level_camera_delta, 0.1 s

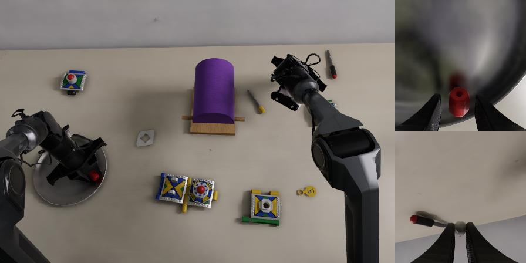R 285 811 564, 39 76 51, -79 0 61, 11. L -309 848 278, 25 95 -17, 77 -9 63, 32. Camera 872, -2 90 43, 100 3 0

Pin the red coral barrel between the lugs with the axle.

R500500500500500500489 L502503498500500499496
